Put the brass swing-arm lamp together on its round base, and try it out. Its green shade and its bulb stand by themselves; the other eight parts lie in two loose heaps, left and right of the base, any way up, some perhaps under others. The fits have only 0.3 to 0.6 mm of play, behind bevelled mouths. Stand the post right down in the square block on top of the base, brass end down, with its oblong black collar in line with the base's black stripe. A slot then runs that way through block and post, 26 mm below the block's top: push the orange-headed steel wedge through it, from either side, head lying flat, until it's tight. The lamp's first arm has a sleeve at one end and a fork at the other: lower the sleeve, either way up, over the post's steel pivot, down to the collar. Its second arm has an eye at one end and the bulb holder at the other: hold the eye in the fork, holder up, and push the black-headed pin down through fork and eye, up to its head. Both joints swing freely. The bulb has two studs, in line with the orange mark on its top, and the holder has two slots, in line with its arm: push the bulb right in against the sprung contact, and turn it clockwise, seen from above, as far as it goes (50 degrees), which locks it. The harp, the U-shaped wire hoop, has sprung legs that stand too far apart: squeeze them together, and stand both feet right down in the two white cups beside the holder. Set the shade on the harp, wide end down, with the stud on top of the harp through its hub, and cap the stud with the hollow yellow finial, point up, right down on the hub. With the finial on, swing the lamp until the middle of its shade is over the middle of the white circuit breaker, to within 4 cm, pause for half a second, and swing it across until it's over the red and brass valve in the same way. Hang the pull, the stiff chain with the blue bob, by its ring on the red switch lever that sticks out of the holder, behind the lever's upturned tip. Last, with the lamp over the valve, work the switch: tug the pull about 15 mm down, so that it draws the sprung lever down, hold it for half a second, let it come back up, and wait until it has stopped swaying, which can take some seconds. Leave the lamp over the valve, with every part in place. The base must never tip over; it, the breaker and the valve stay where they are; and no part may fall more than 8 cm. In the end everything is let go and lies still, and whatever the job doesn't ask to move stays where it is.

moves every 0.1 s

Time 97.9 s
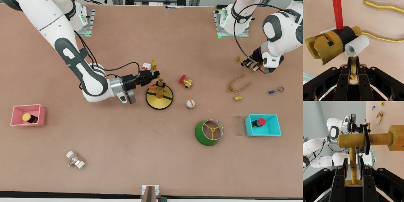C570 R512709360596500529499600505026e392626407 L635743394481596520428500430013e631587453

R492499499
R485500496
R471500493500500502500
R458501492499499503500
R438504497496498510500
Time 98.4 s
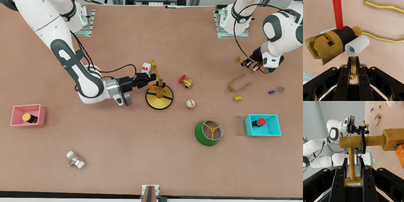C570 R506711356596502528497600503026e390625407 L635743394481596520428500430013e631587453

R423505502494497518500
R412505512491496526504
R408502520489496531500
R410502528487497536507
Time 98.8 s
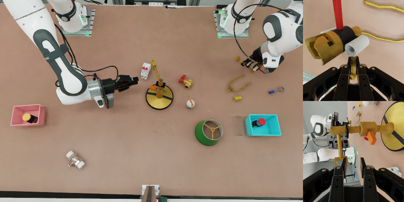C570 R482715355592526531475597494030e384615413 L635743394481596520428500430013e631587453

R413504533486497538500
R417506538486497538505
R421509539486497538500
R425513540486496537500
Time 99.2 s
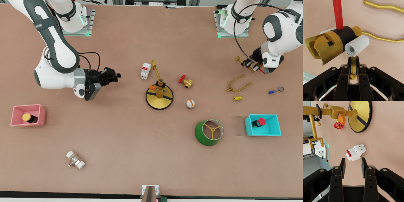C570 R459718361573562528441578479035e382600429 L635743394481596520428500430013e631587453

R428515539487496537500
R432517538487496537500
R434519537487496536500
R437522537487495536500
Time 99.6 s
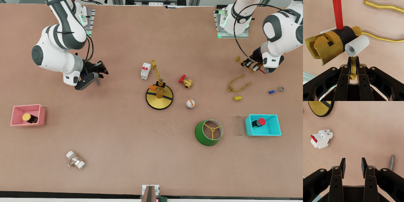C570 R439725368542588521418547467035e382592443 L635743394481596520428500430013e631587453

R437526537487495536500
R443530535488496532500
R448534532490496528500
R459534527492497521500
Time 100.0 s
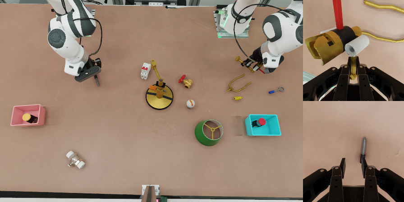C570 R424735376509599511410513458035e383590449 L635743394481596520428500430013e631587453

R467534522494498516500
R477531516497499510500
R485531512499500506500
R490529508500500503500
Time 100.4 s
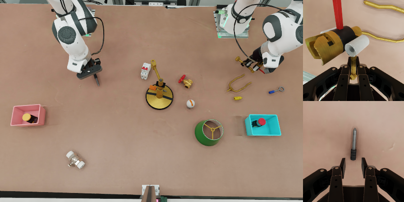C570 R418744380498600507410501456035e384591447 L635743394481596520428500430013e631587453

R492528506
R492524505
R492521505
R492515505
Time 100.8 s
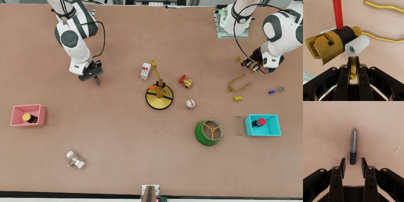C570 R418749380498600507410502456035e385593443 L635743394481596520428500430013e631587453

R493510505
R493506504
R493504504
R493504504
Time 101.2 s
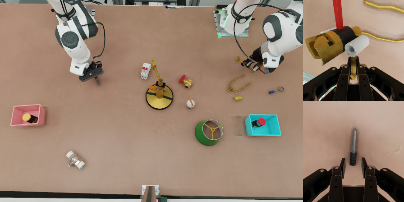C570 R418750380498600507410502456035e385593442 L635743394481596520428500430013e631587453

R493504504
R494504504
R496503504
R498502503
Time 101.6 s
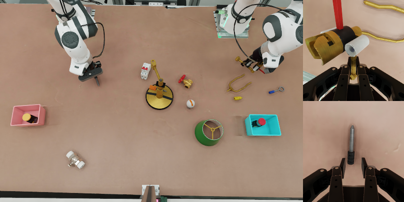C570 R417750381497600507410500457035e385593442 L635743394481596520428500430013e631587453

hold
hold
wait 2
R500504500500500500505 L492494500501499501490
R500508500500500500505 L485488500501498501490
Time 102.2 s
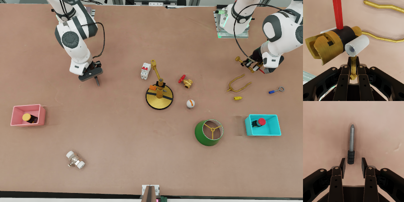C570 R416751381497600507410500457037e386593441 L635743394481596520428501430013e630587454

R500512500500500500505 L470477500502495501490
R500514501 L458467499503493500490
R500514501 L442457499504490499490
R500512501 L430451500505488498490
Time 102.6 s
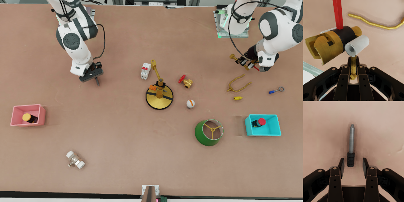C570 R416754382497600507410500457040e386595439 L623736395478595524433503426013e622587461

R500510500 L420452503506486498490
R500508499 L415455505507484498490
R500505499 L413460506508483499490
R501502498 L411465506509481500490
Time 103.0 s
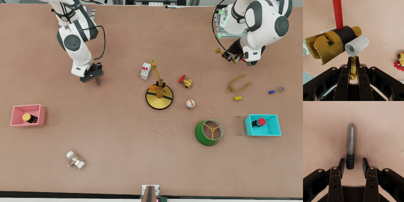C570 R416757382497600507410500457040e387596437 L599725397478594527445511417013e611590475

R501501498 L409470506510480501490
R501500498 L406473506511479501490
R501500498 L404475507513479502490e507496488
R501500498 L402477507514478502490e512494475
